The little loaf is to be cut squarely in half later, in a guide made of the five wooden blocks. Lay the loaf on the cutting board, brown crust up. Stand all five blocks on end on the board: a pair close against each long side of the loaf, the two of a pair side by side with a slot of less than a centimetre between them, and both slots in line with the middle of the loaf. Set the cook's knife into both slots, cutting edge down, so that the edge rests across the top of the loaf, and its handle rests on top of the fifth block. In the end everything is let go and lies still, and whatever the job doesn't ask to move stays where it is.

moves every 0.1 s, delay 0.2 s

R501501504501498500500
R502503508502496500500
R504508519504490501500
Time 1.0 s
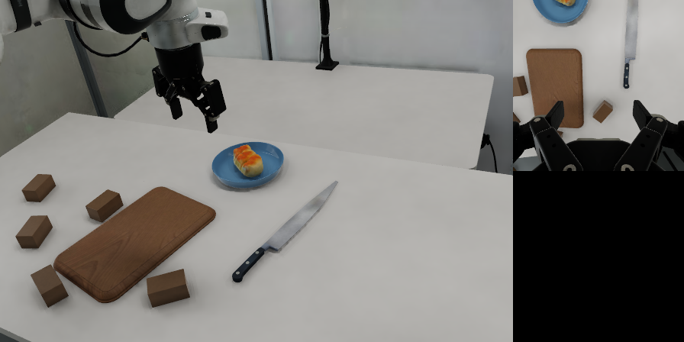C535 R451613446498600510578507438087e377559348

R505512529507485502500
R508520544510478502500
R512525554512474502500
R516529562513472501500
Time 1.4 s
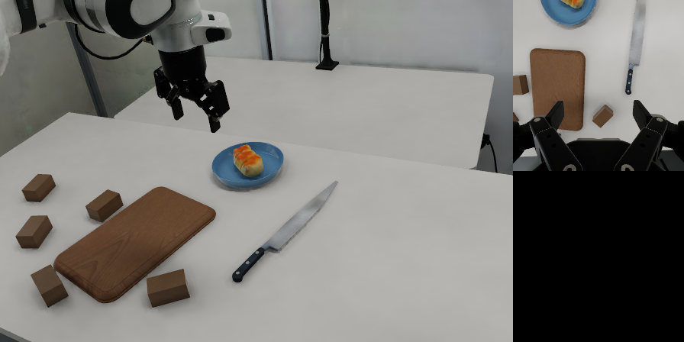C535 R452616452496599514584511448087e379560351

R518532567514471500500
R519533570514471499500
R519534572515471499500
R520534573515472498500
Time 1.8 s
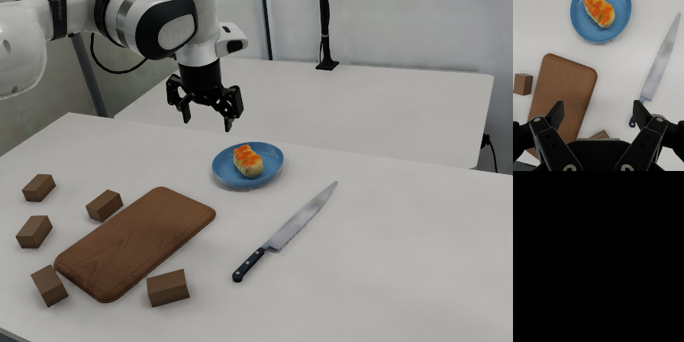C535 R454627469490596525595516474087e384565360

R521535574516473497500
R521536574517473496500
R521537574518473496500
R520539573518474495500
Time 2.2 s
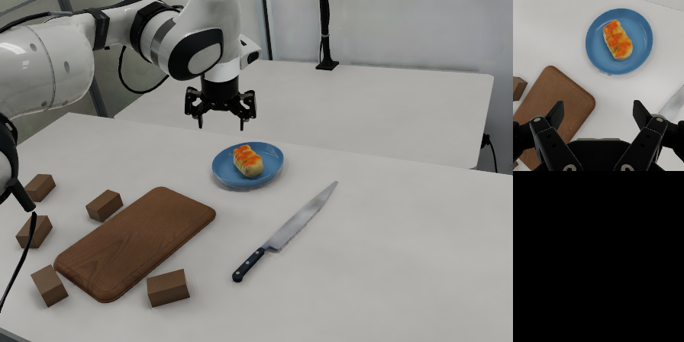C535 R458639489484592535599516503087e393574372

R521540572519474495500
R519541566518476494500
R518542561517479494500
R515540550514484496500
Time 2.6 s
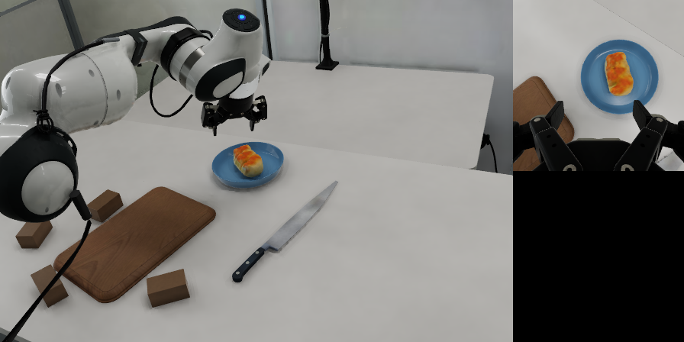C535 R461653507478587544595509530087e402588382

R511538541512489497500
R508531531509493498500
R506525523507496499500
R504515517505497499500
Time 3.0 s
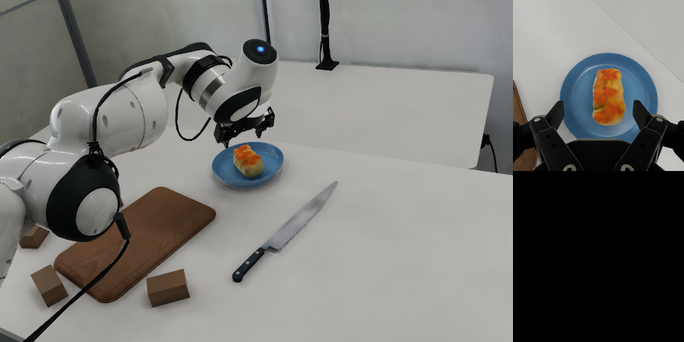C535 R464667518476584548591502542087e408601389

R503507513504498500500
R503501510504498500500
R503498509504499500500
R502497507503499500500
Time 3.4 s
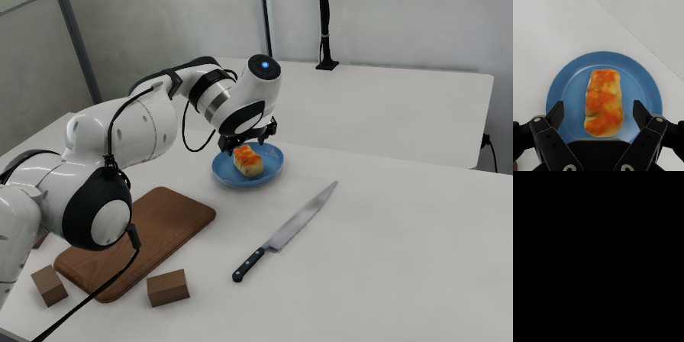C535 R464672520475583549590501543087e409607391

R502496507503499500500
R501497506503498500500
R501497506503498500500
R501498505
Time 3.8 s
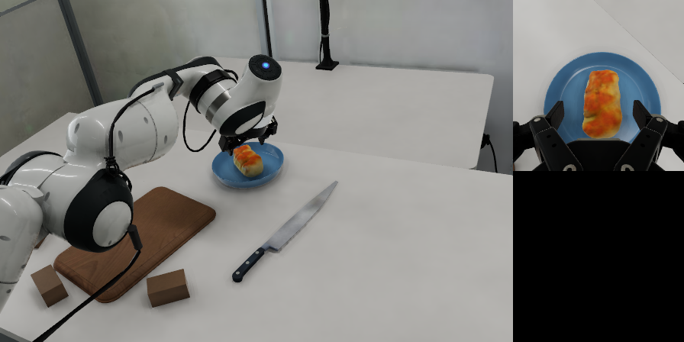C535 R465672521475583550590501543087e409608392

R501499503
hold
hold
hold
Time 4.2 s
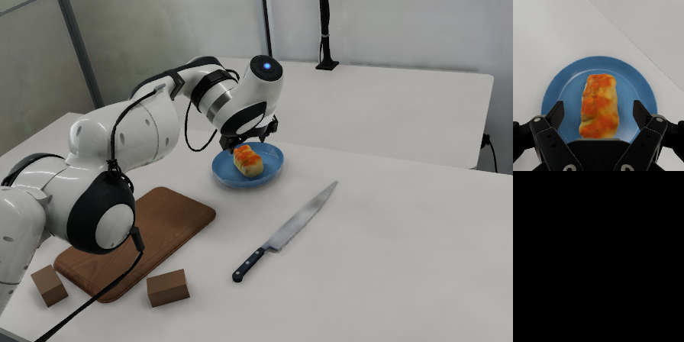C535 R465672522475582552590500544087e409609392

R498499498
R498500498
R498500498
R499500498
R499500498
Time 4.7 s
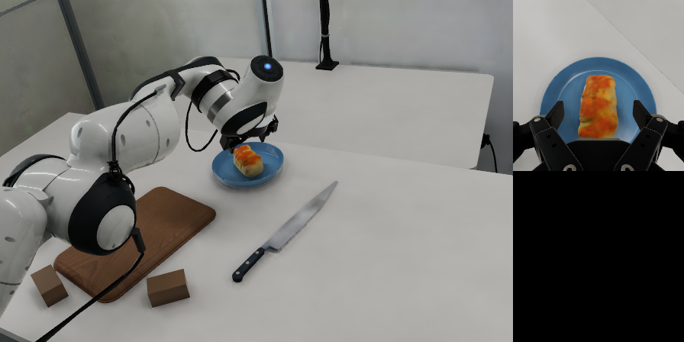C535 R465672522475582552590500545087e410610392

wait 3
R499505500
R499511502500501500500
R499521504
R499529505
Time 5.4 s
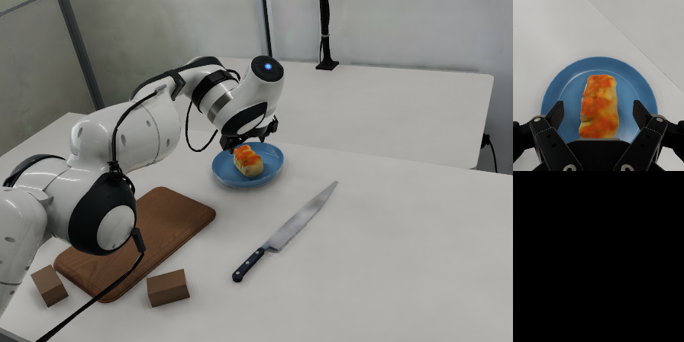C535 R465672522474582551589500545087e410610392

R500533506500502499500
R501533508501502498500
R501528508501502498500
R501523508501502498500
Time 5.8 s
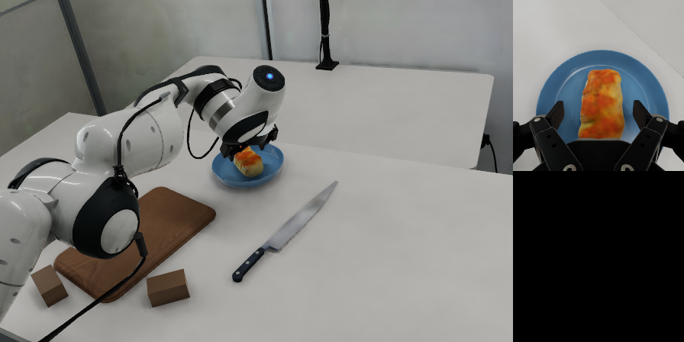C535 R464680522473582550589502545087e410613393

R501516507501502498500
R501510507501502498500
R502506507501502498500
R502504507501502498500
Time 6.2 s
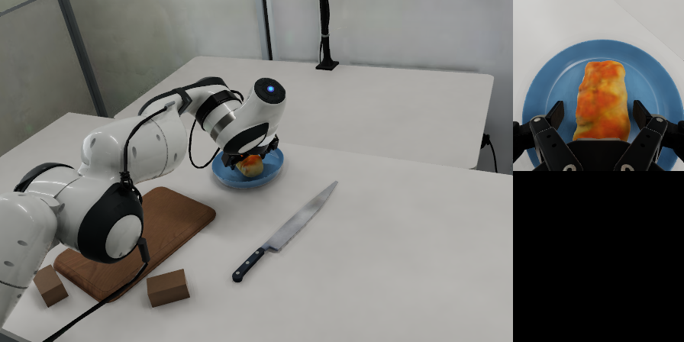C535 R464685523473582550590502544087e410615394

R502503507501502497500
R502503507502502497500
R502503506501502498500
R502503505
R501504504
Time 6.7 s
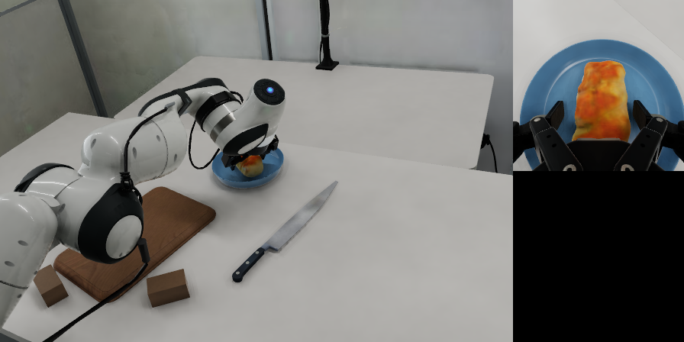C535 R464685524474582551590501544087e410616394

R502503503
R502501502
R502500500
R502499500
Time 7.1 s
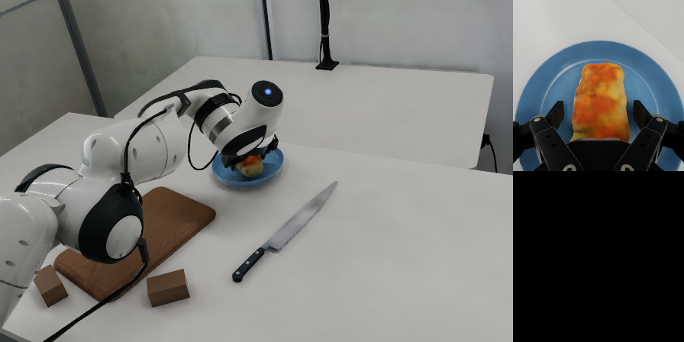C535 R464687525475582552590500543087e410616395

R502499500
hold
hold
hold
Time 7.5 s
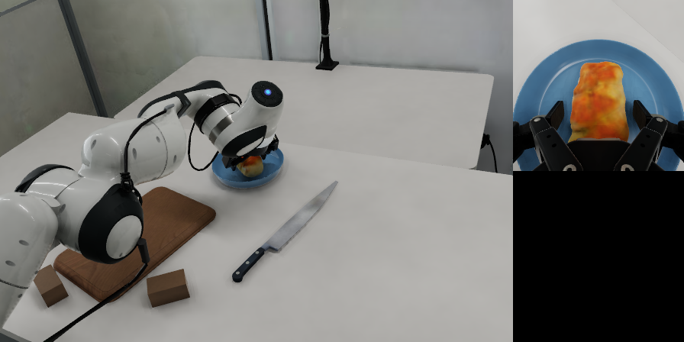C535 R464686525476582552590500543087e410616395

hold
hold
hold
hold
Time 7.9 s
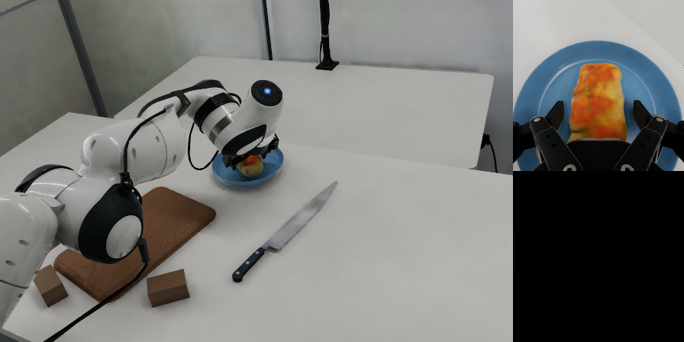C535 R464686525476582552590500543087e410616395

hold
R499499498
R499499498
R499500498500499500463
R499500499500499500463
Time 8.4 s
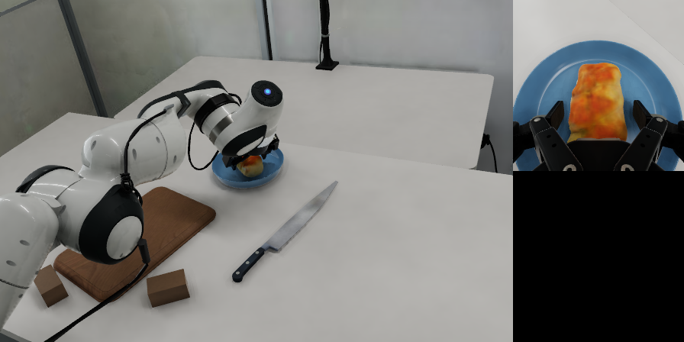C535 R464687525476582552591500543087e410617395

R499499499500499500464
R499499499500499500481
R500500499500499500495
hold
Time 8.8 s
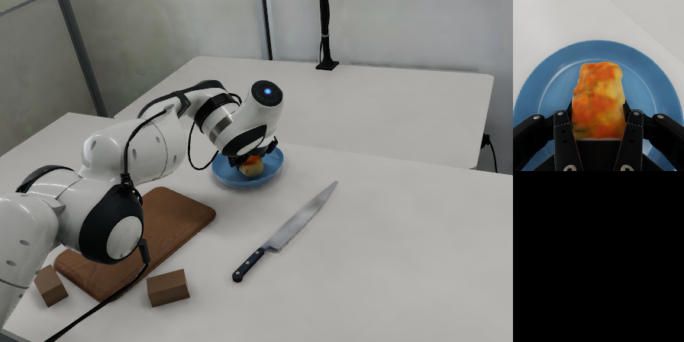C535 R464686525475582552590500543051e410617395

R500500499
hold
R500492499
R500484499
R497472496
R494462493
R483458483499498499500
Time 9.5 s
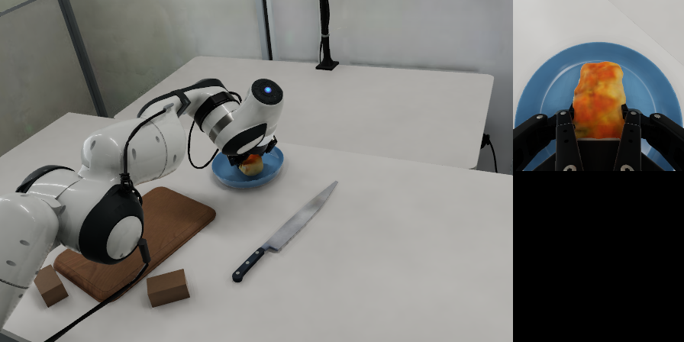C535 R464684525475582552590500543051e409615394

R472459472498496500500
R458468459497493500500
R447475448498489500500
R438483440498486500500
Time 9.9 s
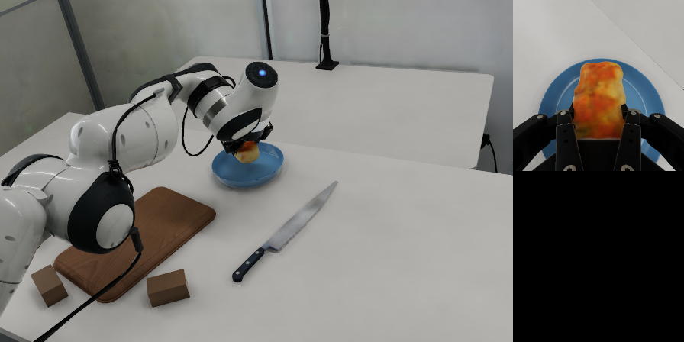C535 R460673523475582551589499546051e407605391

R433489434499484499500
R430493431499484498500
R428495429500484498500
R427496428500484498500
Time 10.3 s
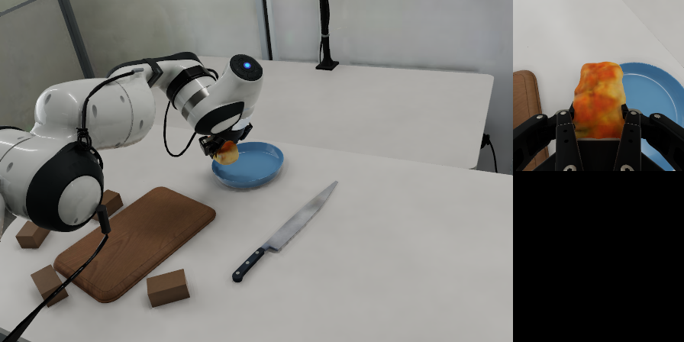C535 R445668510466582545581501559051e402588382

R427497427501484498500
R428499427502485497500
R428501427502485497500
R440508436502489497500
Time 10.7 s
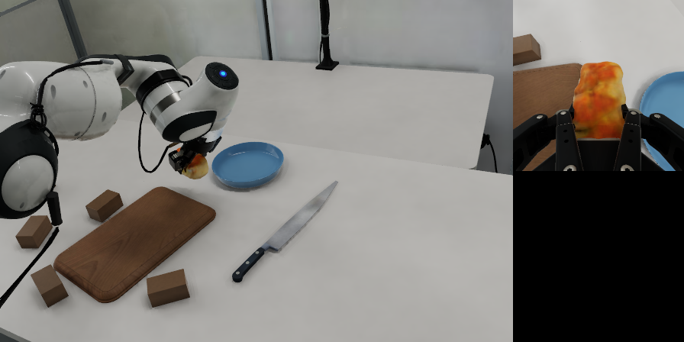C535 R425667494457582539570503571051e394574372

R452513445501493496500
R468520460502497496500
R480525471502499496500
R488526481502500496500
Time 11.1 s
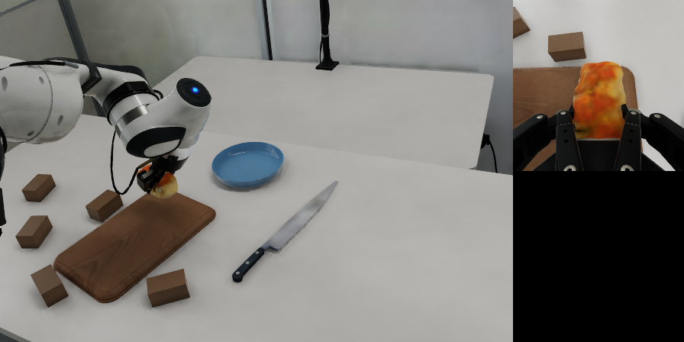C535 R410669480453581535563503578051e386567364

R493526487502500496500
R496520491502500496500
R497516495502500497500
R497510497502500497500
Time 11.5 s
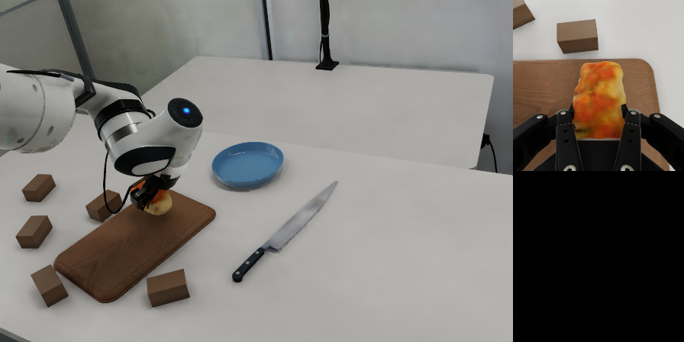C535 R407677476454581535563502578051e385565362

R498507499502499497500
R498505499502499497500
R498504499502499497500
R498504499501500497500
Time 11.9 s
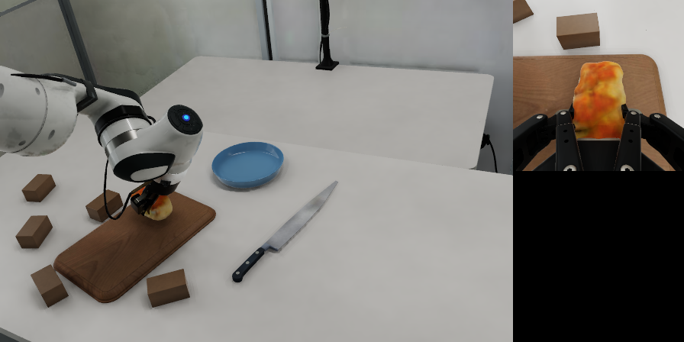C535 R407678475454581535563502578051e385566363

R498504499501500497500
R498503498
R498502498
R500500497
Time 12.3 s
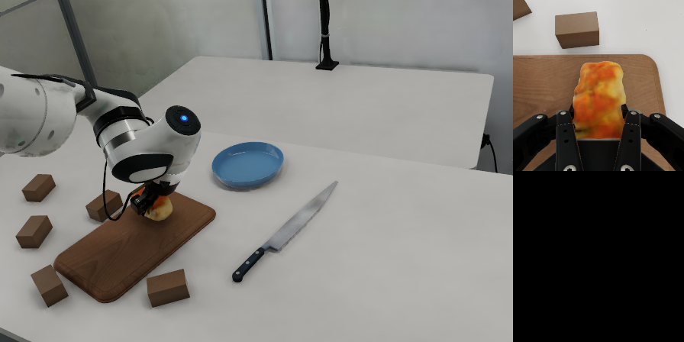C535 R407679476455582536563500578051e385566363

R500498498
R500497498
R500497499
R499497499
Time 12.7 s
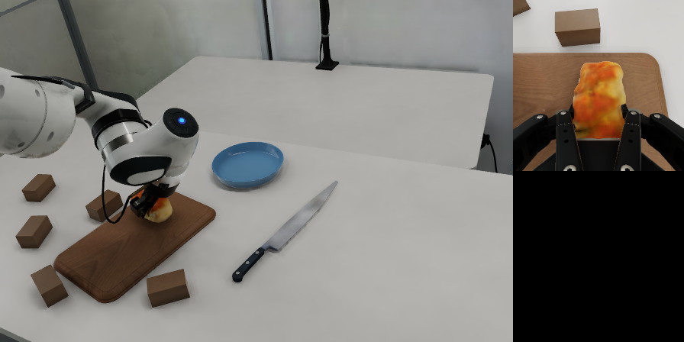C535 R407680475456582536563500578051e385565362

R499498499
R499498499
hold
hold
